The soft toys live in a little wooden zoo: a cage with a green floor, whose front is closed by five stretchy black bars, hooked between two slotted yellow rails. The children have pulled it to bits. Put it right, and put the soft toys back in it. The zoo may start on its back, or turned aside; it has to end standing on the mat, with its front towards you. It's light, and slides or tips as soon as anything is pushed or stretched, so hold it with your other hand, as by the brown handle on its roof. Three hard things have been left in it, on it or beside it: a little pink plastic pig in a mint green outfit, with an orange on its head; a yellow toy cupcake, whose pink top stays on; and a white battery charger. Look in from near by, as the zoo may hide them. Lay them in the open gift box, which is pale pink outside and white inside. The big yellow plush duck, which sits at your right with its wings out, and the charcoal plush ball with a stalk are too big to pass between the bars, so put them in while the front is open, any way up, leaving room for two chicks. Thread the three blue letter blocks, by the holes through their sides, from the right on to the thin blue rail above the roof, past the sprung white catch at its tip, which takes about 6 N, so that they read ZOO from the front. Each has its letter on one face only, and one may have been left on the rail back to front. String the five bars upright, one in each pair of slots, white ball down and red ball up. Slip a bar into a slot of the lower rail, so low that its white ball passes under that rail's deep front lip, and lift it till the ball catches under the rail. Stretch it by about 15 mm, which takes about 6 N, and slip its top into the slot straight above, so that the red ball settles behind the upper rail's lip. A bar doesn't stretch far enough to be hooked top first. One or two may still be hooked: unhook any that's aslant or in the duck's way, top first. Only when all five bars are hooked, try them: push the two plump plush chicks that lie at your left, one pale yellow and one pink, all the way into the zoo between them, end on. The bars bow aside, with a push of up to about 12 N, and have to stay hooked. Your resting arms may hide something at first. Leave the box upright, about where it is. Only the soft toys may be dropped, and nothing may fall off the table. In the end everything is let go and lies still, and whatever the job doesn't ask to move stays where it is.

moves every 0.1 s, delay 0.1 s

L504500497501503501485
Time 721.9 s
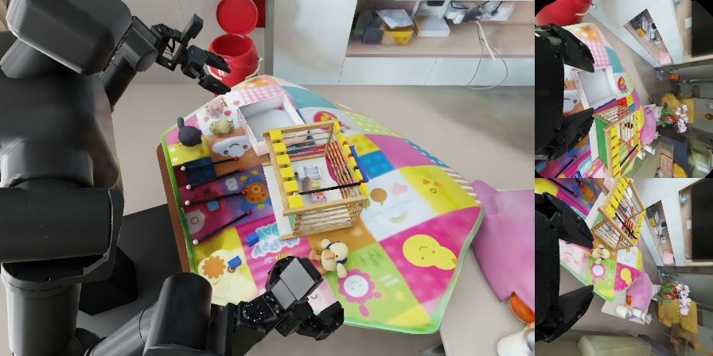C556 R532670302565560547559499419082e417654260 L475670457581558505508497400082e368659410

L509501493502506502485
L520502485505513504487
L529503478507519506494
L535502473508524507500
L538503471508526508500
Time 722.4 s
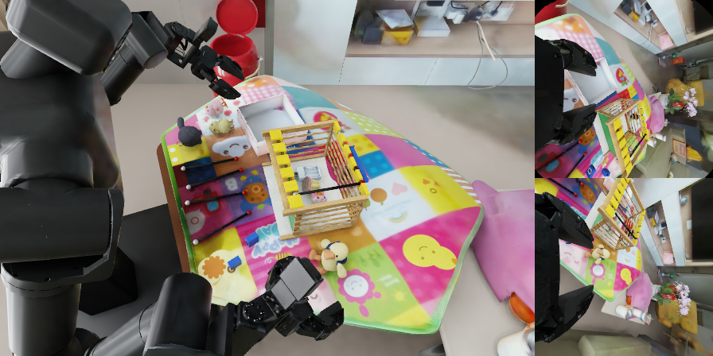C556 R532670302565560547559499419082e417654260 L485671449575565490482506402067e374656426

L539503471509526508500
L539502471509526507500
L539502471509526507500
L539502472510525508500
L539501472510526508500
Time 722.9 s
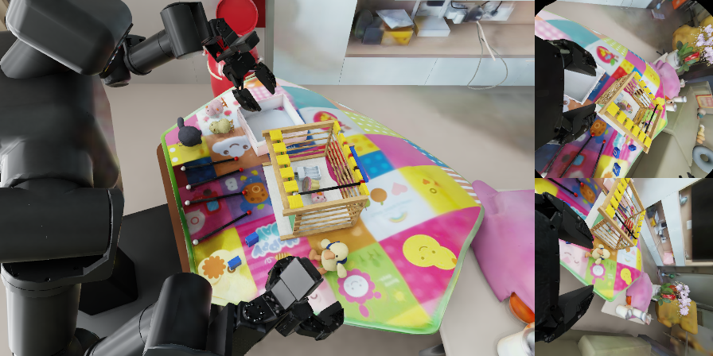C556 R532670302565560547559499419082e417654260 L505673434555578470439513422067e395644450

L539501473510526507500
L539501474510525507500
L540501474510525507500
L540501473510525507500
L539501474510525507500
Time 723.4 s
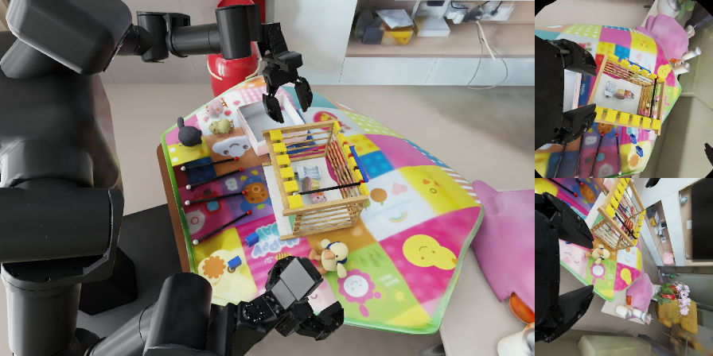C556 R532670302565560547559499419082e417654260 L524675419527589464409512461067e425632454

L533508476508521506500
L527516478506516505500
L514530481504508503500
L507537482502503501500
L501545483
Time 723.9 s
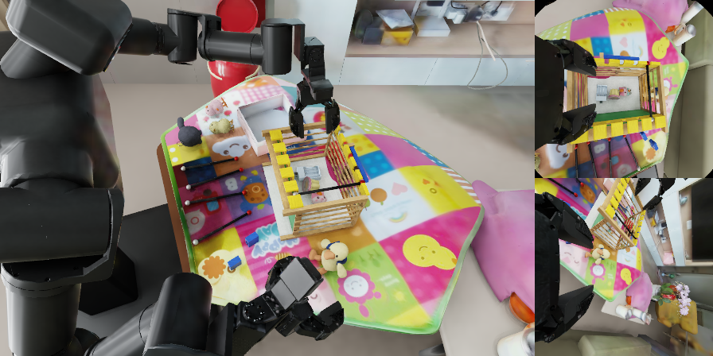C556 R532670302565560547559499419082e417654260 L536685408514594468402509484067e444627443

L500547483
L499546484
L499544484
L498533488
L498522492
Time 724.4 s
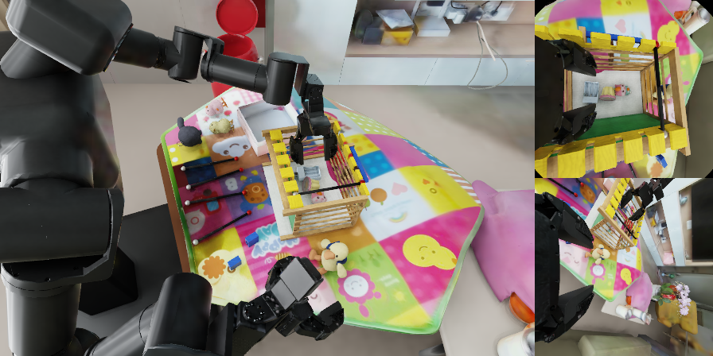C556 R532670302565560547559499419082e417654260 L536707400513594468401508485067e445633435

L500510497e503498499
L499504498e502496502
hold
hold
hold
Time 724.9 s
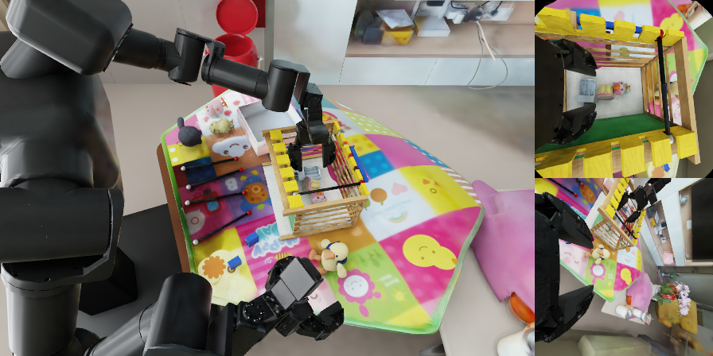C556 R532670302565560547559499419082e417654260 L536709399512594468401508485067e446633434

hold
L501506498
L501512495
L499519491
L498524489500502500500
L498526488
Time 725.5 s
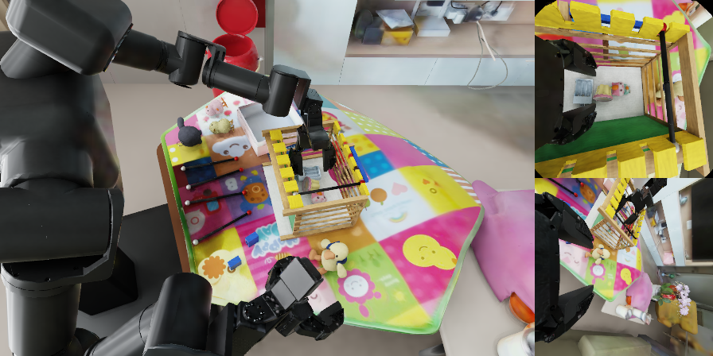C556 R532670302565560547559499419082e417654260 L537715397513594468401509486067e447634431

L498526489
L498521490
L498518492
L499510495500501500460
L498504498500501501460
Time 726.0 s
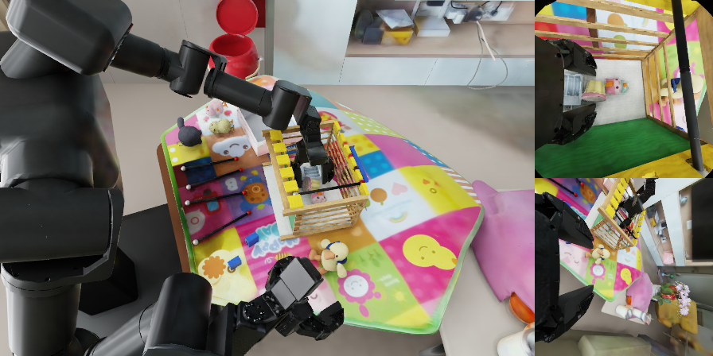C556 R532670302565560547559499419082e417654260 L537724393513594467401509487062e448635425

L499501500500500500460
L499502500500500500460
L499502500500500500460
L499502500500500501460
L499502500
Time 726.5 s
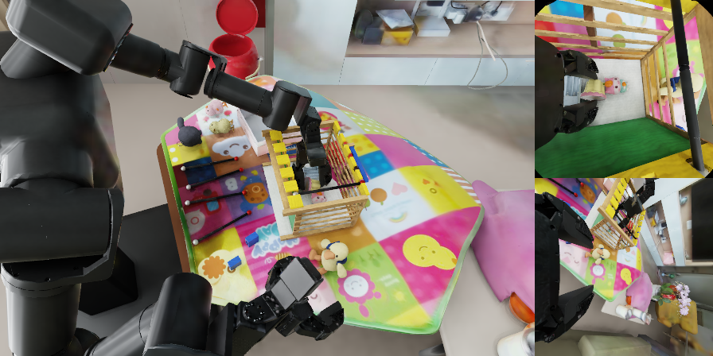C556 R532670302565560547559499419082e417654260 L537724393512594467401509487050e448635425

L499502500
L498502500
L498502500
L498502500
L498503500
L498503500
L498502500
L498497502
L498491504
L499477510
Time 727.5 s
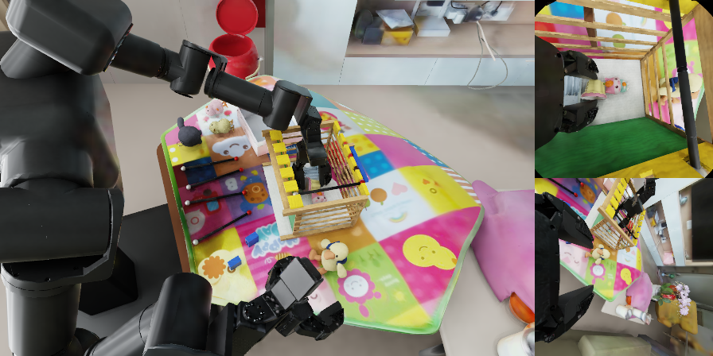C556 R532670302565560547559499419082e417654260 L536723393512594467401508487046e448634427

L500466514500500500460
L503452518500500499460
L503444520500500499460
L504441521500500498460
L504441521
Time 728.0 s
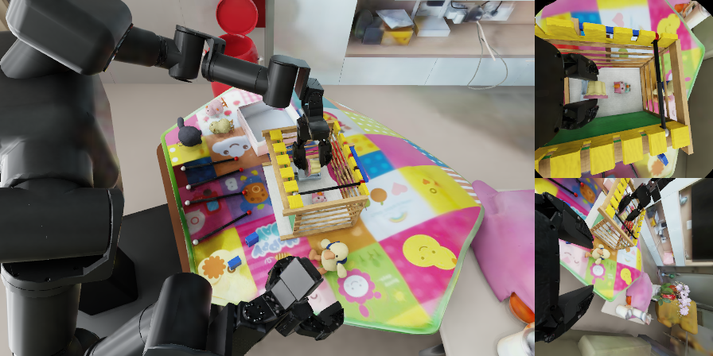C556 R532670302565560547559499419082e417654260 L536700402511594468401508487043e445630438

L503442521
L504441521
L501446523500497499490
L499452525499495499490
L492473531497488499490
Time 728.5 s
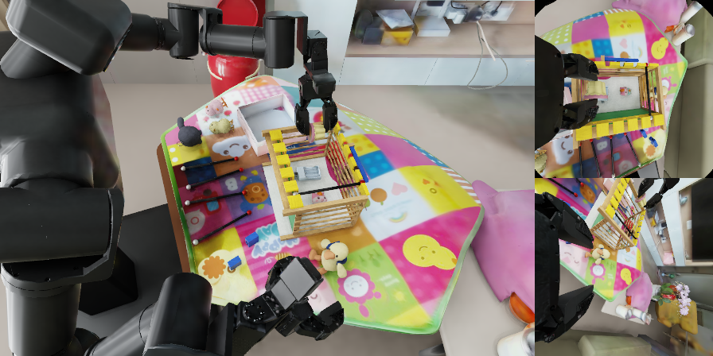C556 R532670302565560547559499419082e417654260 L535673413513594468402508483043e442623448

L486490537497481498490
L479509541496476499490
L477516541495474499490
L476523540494474499490
L477526538494474499490
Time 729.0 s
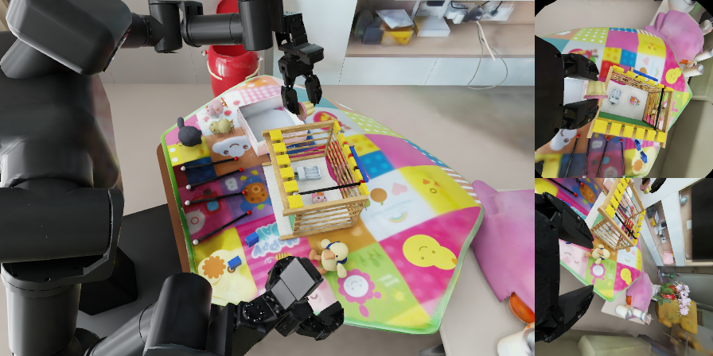C556 R532670302565560547559499419082e417654260 L526676434530591470418508443043e428627456

L477531536494473499490
L479534534494473499490
L479537532494474500490
L481537530494475499490
L487540521495480499490
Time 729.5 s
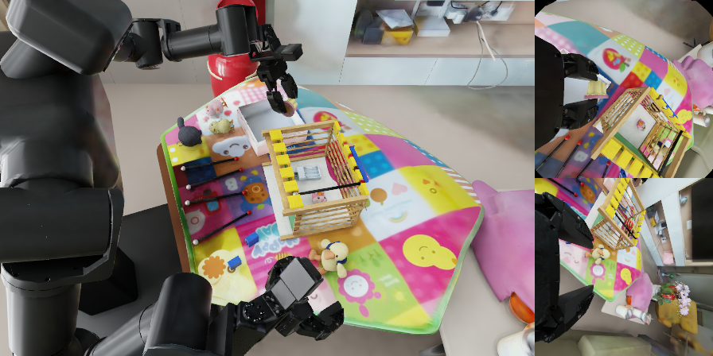C556 R532670302565560547559499419082e417654260 L517692453545587480454504411043e413639453

L491543514496485500490
L498545505497492500490
L502546500498497500490
L503541498
L503536498
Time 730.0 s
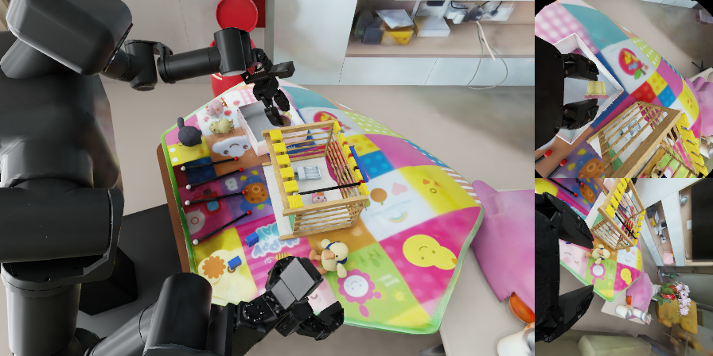C556 R532670302565560547559499419082e417654260 L516714456547586483467500406043e410648445

L504525498
L502519497
L502508499
L501502500
hold
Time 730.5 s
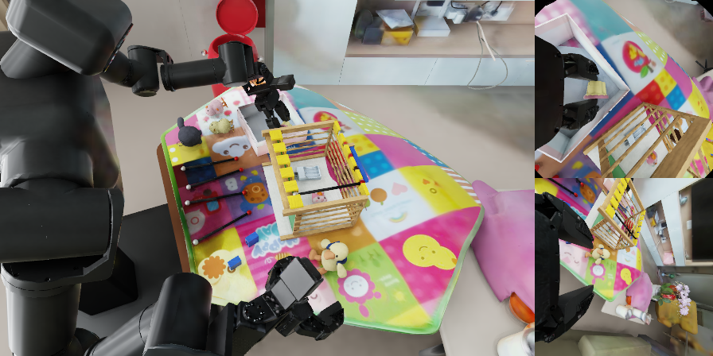C556 R532670302565560547559499419082e417654260 L517722456547586483467500406043e411650442

hold
L501500500500500500514
L501500500500500500513
L501500500500500500511
L501500499500500500505
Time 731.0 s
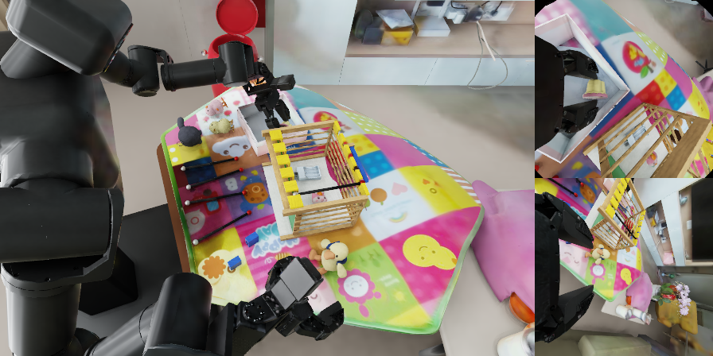C556 R532670302565560547559499419082e417654260 L517722456547587483467500406054e411650442

hold
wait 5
L499494501
L497488501
L494472503
L490461504
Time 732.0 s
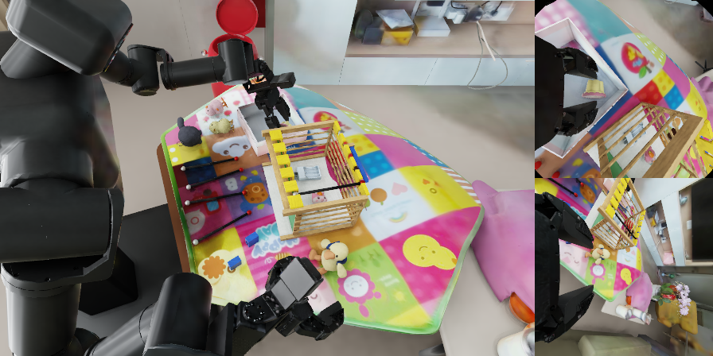C556 R532670302565560547559499419082e417654260 L515717456547587483467499406055e411648444

L493450500501504499511
L495446493501507499511
L506449477503516499508
L514454464505524499500
L517456458505527499500
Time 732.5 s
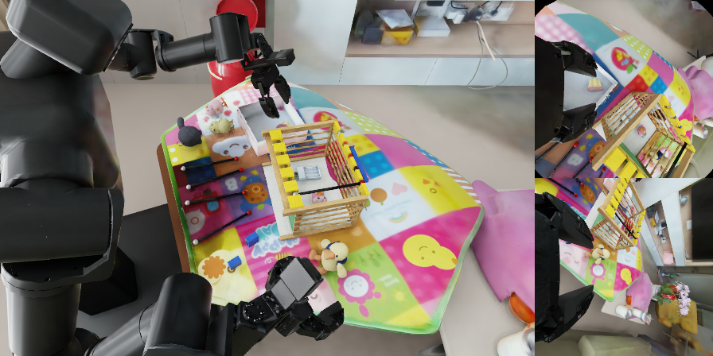C556 R532670302565560547559499419082e417654260 L516692447543587476448502415065e412641452

L518456460505527498500
L519462458505526498500
L519469456505526499500
L520480451505527499500
L522487449505527499500
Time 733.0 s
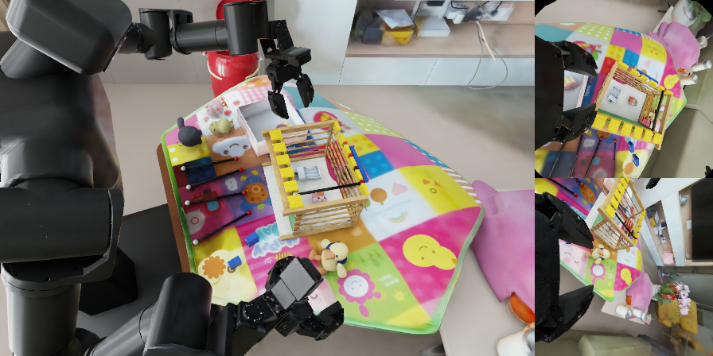C556 R532670302565560547559499419082e417654260 L525675424531589465414510450065e426630455

L521498447505525499500
L521504447505524499500
L516517454503518500500
L514526463502512500500
L509538474501506501500
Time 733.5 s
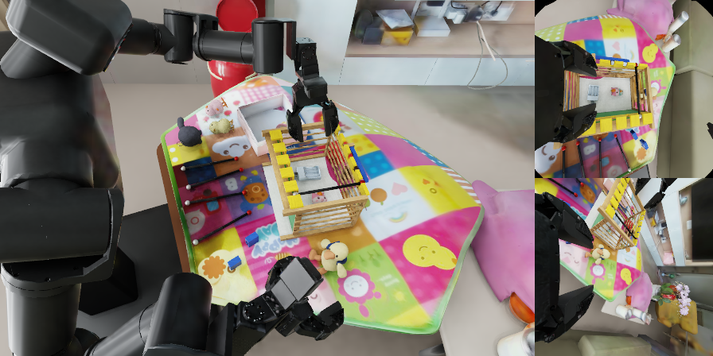C556 R532670302565560547559499419082e417654260 L535680400519591462402514485065e441628445

L506544478
L504549481e503518476
L503549479
L503546480
L503543482
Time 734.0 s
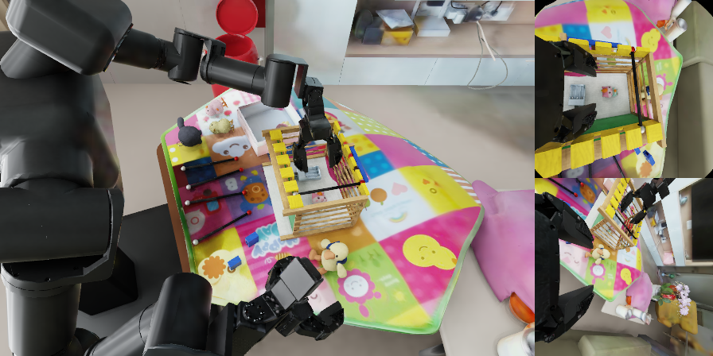C556 R532670302565560547559499419082e417654260 L539702389518591462402514487065e445634433

L501531487
L499520491
L500509497
L498504499
hold
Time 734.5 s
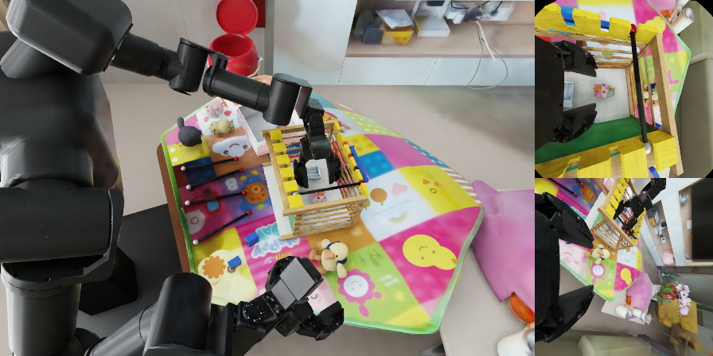C556 R532670302565560547559499419082e417654260 L540711385517591462402513487065e447636427

hold
L500506498
L501511496
L501517493
L501521491
L501523490
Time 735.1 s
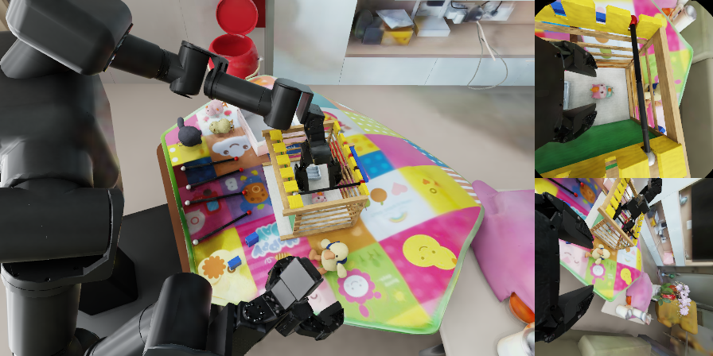C556 R532670302565560547559499419082e417654260 L541718383518591462402513487065e449636422

L501523490
L501518492
L501513495
L501506498500500500460e505495497
L500502499500500500460e503496501
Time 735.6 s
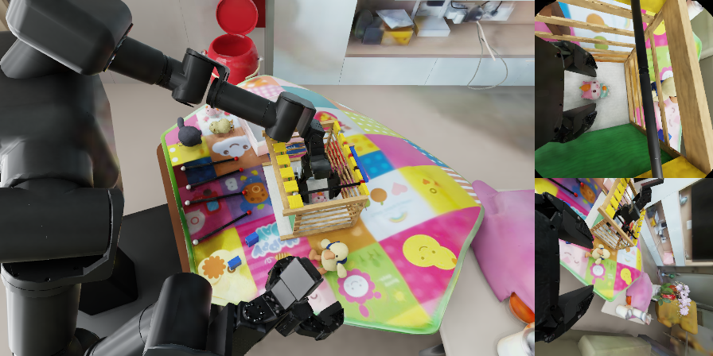C556 R532670302565560547559499419082e417654260 L542725379517591461402513486059e452635416

L501500502501500500460
L500500502500500500460
L500500501500500500460
L500500501500500500460
hold
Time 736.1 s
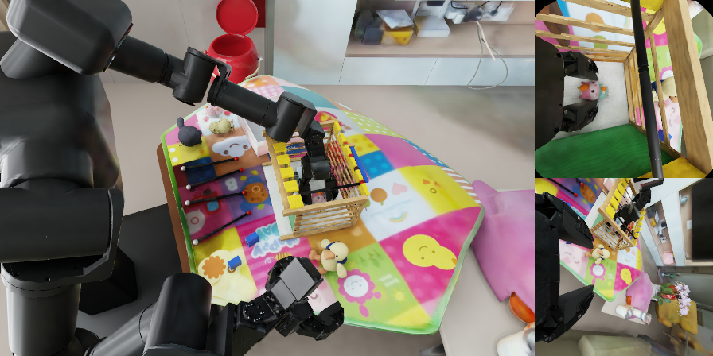C556 R532670302565560547559499419082e417654260 L542725379517591462402513487048e451634418

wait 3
L499494503
L498487506
L496470512
L494456518
L495448521
L494446522
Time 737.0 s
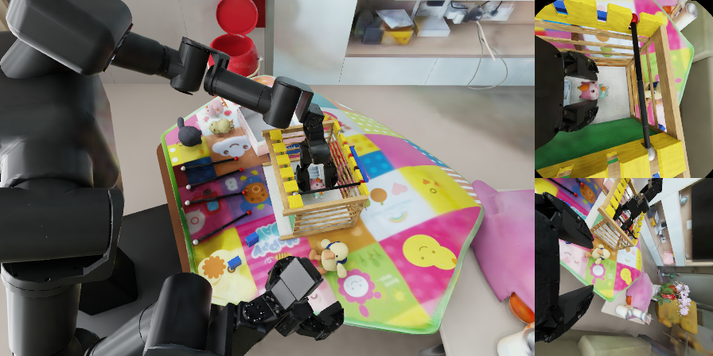C556 R532670302565560547559499419082e417654260 L539709387517591462402512487048e447633430

L494445522
L495445523
L495444522
L495444522
L494449525500499499490
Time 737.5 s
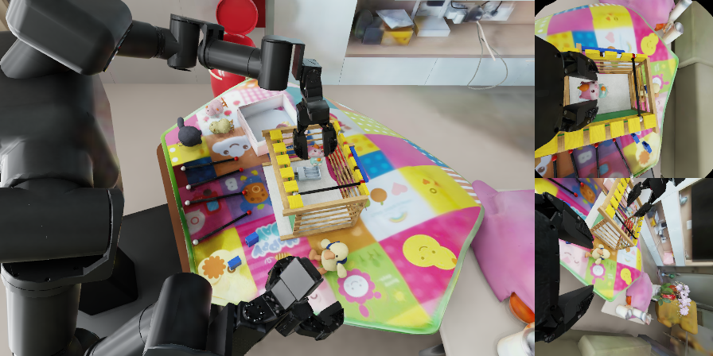C556 R532670302565560547559499419082e417654260 L535682398516591462402512487048e442627445

L492454528500498499490
L485475537500494501490
L480493545500491502490
L474510551500489503490
L472515553500488503490
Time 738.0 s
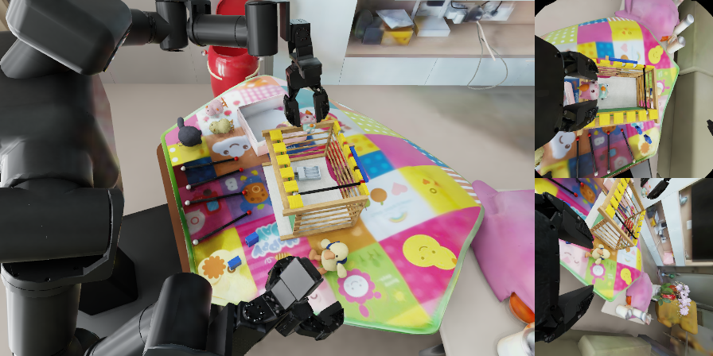C556 R532670302565560547559499419082e417654260 L527672418519591464404511476048e433622456

L473519554500487504490
L474519554500487504490
L475522552499488503490
L476525552500488503490
L477529552500487504490
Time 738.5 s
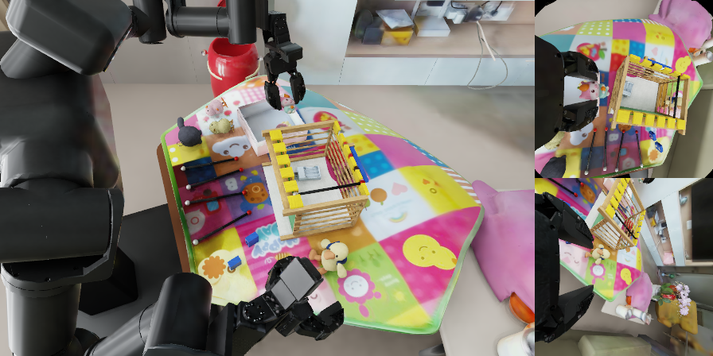C556 R532670302565560547559499419082e417654260 L514682446522593469411506455048e417623464

L479530551500487504490
L480533549500488503490e485509500
L481534547499488503490e489510497
L486539535499490503490
L492540523500493502490
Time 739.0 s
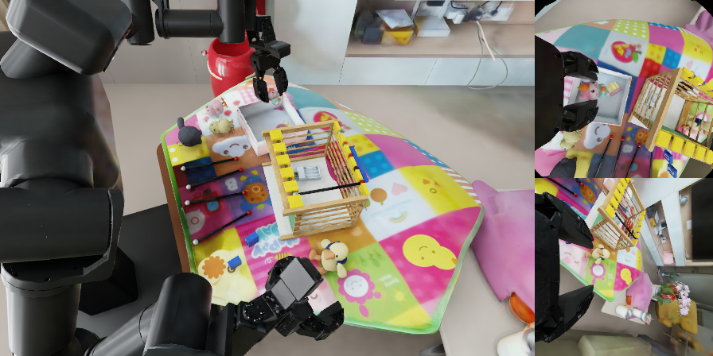C556 R532670302565560547559499419082e417654260 L505699470523594474422501437048e411626464

L497544507
L499547500
L500542495
L500535495
L500525497
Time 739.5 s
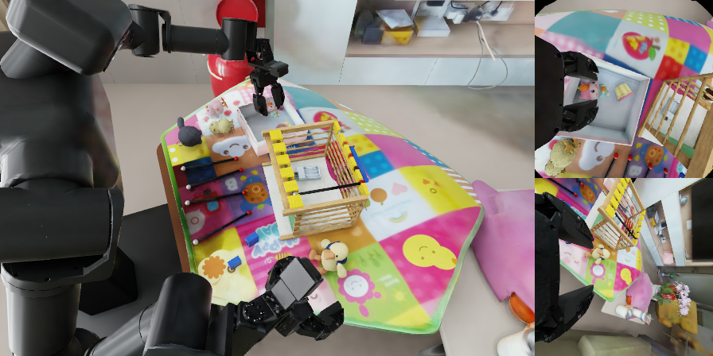C556 R532670302565560547559499419082e417654260 L505719472523594474424501435048e414632460

L500519497
L500510499
L500503499
hold
hold
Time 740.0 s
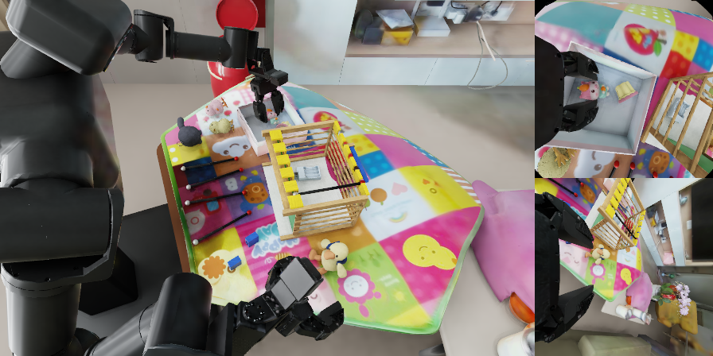C556 R532670302565560547559499419082e417654260 L505724471522594474424500435048e416634458

L501500500500500500514
L501500500500500500513
L501499500500500500511
L500500499500500500505
hold
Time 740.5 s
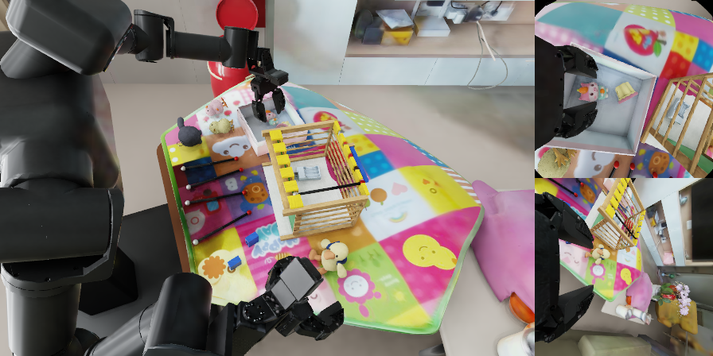C556 R532670302565560547559499419082e417654260 L505724471522594474424500435059e416633458

hold
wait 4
L500494501
L499487502
L497472504
L496460505
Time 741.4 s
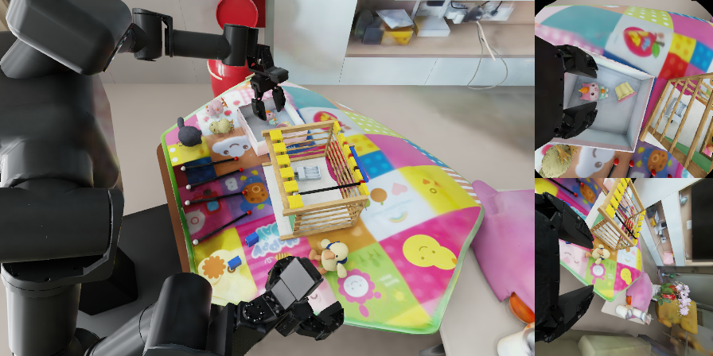C556 R532670302565560547559499419082e417654260 L504719472522594474424500435059e413632460

L498450501498500497500
L500445495496499495500
L506450478490497489500
L512456463484496484500
L512463456483495483500
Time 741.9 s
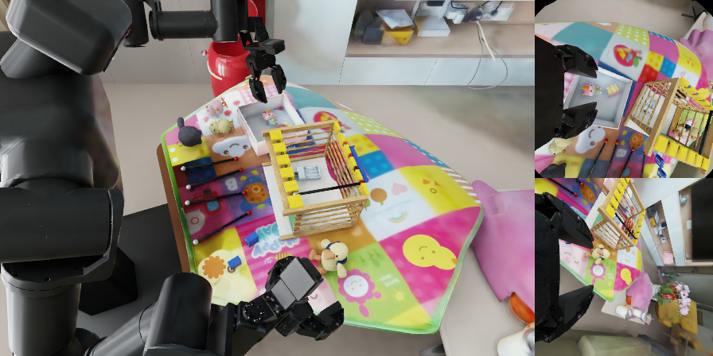C556 R532670302565560547559499419082e417654260 L507693464537585463427502432059e403628464

L513464456484493483500e472518491
L515469453486490485500e477526484
L519474452488487486500
L522480449491484489500
L524485448494480492500
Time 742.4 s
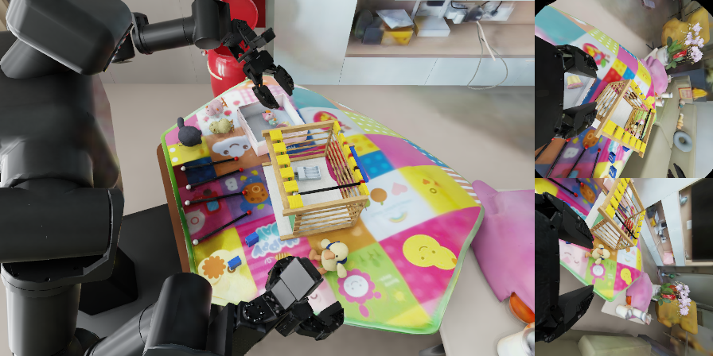C556 R532670302565560547559499419082e417654260 L517678441567562460445505416059e394640455

L527488444495478493500
L529489442496477494500
L529491442497477496500
L529492442496478496500
L526503451497481501500
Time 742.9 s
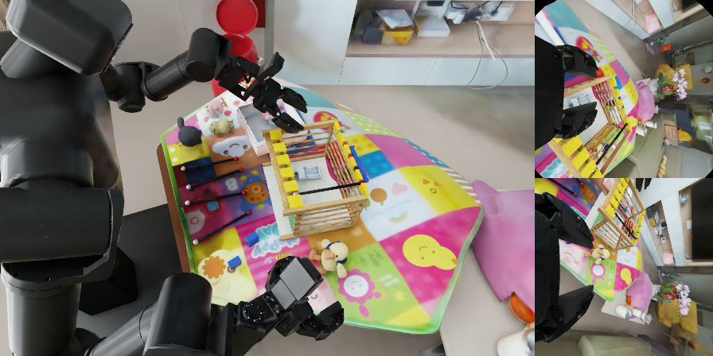C556 R532670302565560547559499419082e417654260 L533674417584554493488505401059e405657428

L520516460498483507500
L516531475499486514500
L512540483498489519500
L509544495500491520500
L508544500501493519500
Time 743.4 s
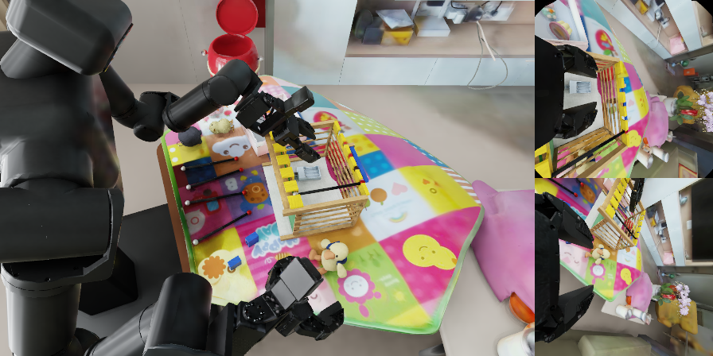C556 R532670302565560547559499419082e417654260 L539691406566574512513505401059e423658408

L506543500502495517500
L504540502503497516500
L502528501502498511500
L503516501501499506500
L502507499
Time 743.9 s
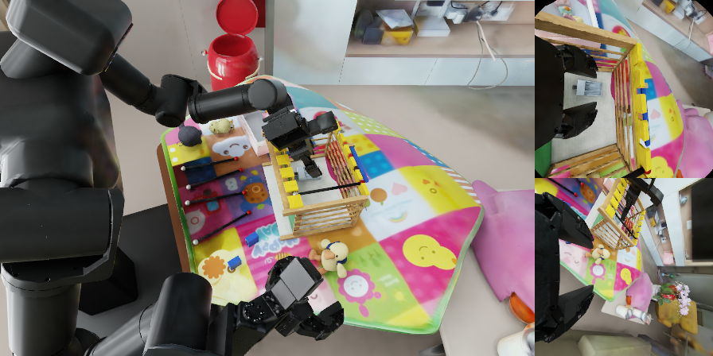C556 R532670302565560547559499419082e417654260 L540709407546587519518512402059e437650413

L501502499
L502499498
L501499498
L501499498
L501500498
L501500498
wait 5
L499505500500500502500
L498511502500500505500
L496520504500500508500
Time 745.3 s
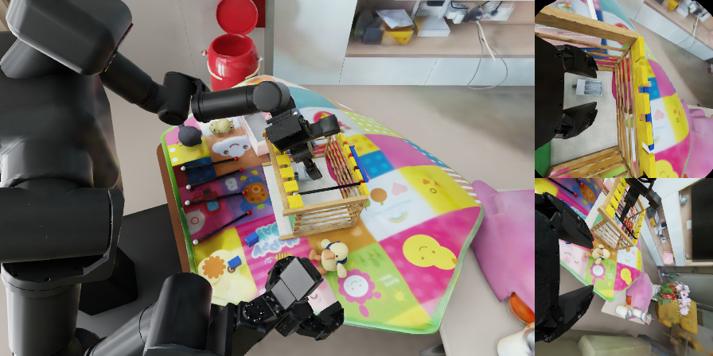C556 R532670302565560547559499419082e417654260 L539712407543589518517512402059e440648413

L496525505500500509500
L496525505500501509500
L498522505500501508500e520479506
L500517504500500506500
L500500500500500500500
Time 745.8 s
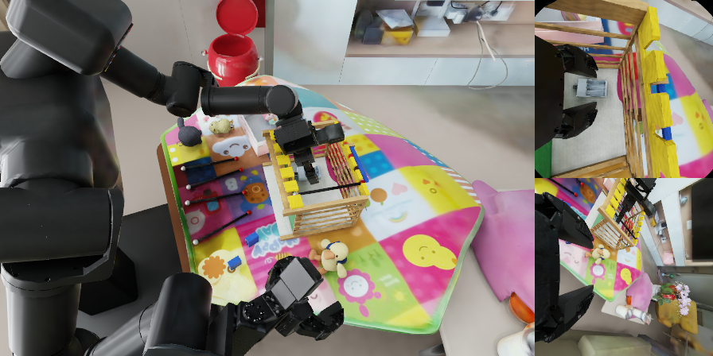C556 R532670302565560547559499419082e417654260 L538722406531594514514510401059e445642415

L500500500500500500500
L495508497498500504500
L499499501
L502497502
hold
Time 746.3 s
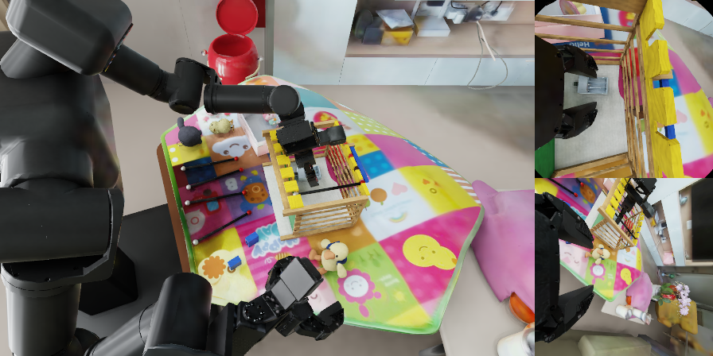C556 R532670302565560547559499419082e417654260 L538720405531594514514510401059e447641415

hold
hold
hold
hold
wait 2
L501499502500500500460
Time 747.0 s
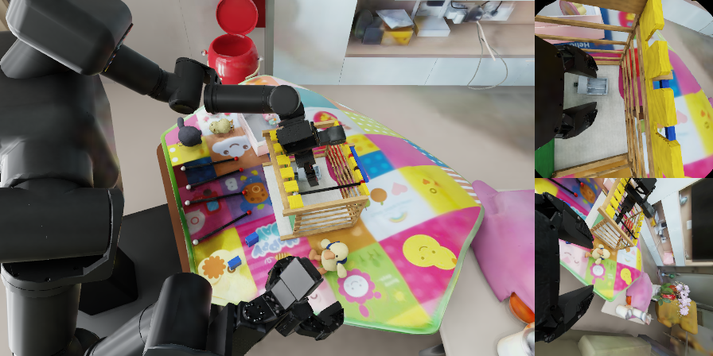C556 R532670302565560547559499419082e417654260 L538721406531594514514510402059e448640415

L503499503500500501460
L503499503501500501460
L504498503501500501466
L504499503501500502478e509488506
L504499504501500501490e510486506
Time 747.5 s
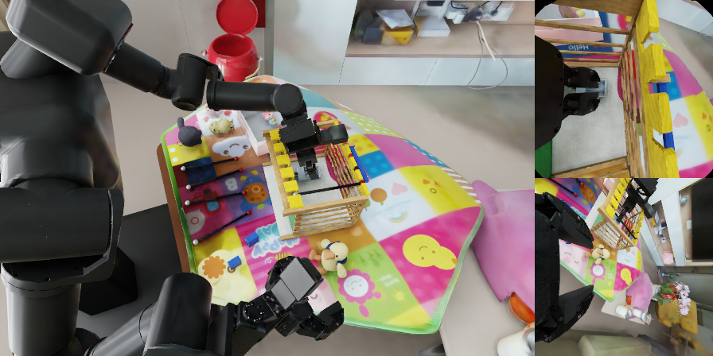C556 R532670302565560547559499419082e417654260 L539721407529595514514511402000e450637416

L505498507502500501500
L503500507
L504499503501500501500
L503502500
L502504499
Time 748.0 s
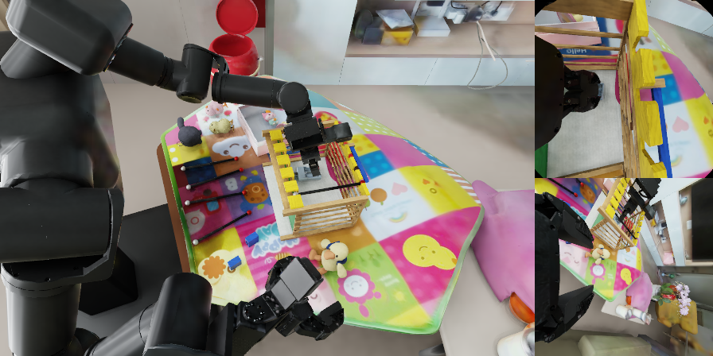C556 R532670302565560547559499419082e417654260 L541721410527595517515513402000e453632417

L500504499
L500504499
L500505498e504494502
L500506498e504494502
L500506503
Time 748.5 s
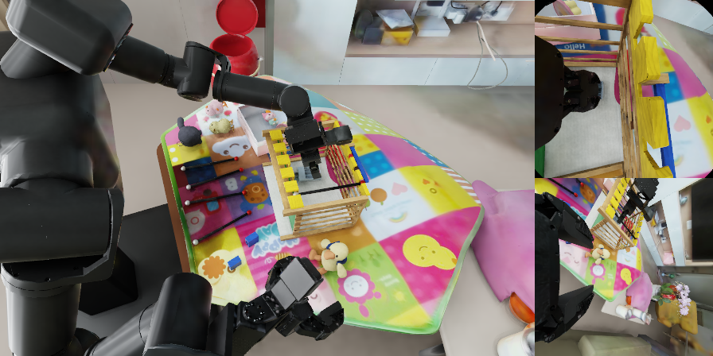C556 R532670302565560547559499419082e417654260 L541723409527595516514513402000e455631417

L498507502
L500500500
L500500500500500500500
hold
hold
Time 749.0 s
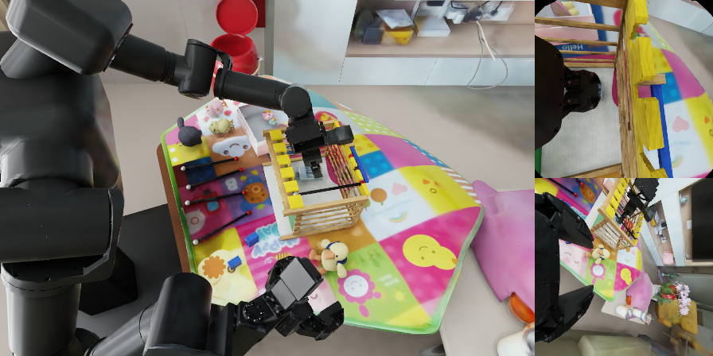C556 R532670302565560547559499419082e417654260 L542723409528595516514513402000e455630417

hold
hold
L499498499
L499495499500500501500
L500493500
L502492500500500501500
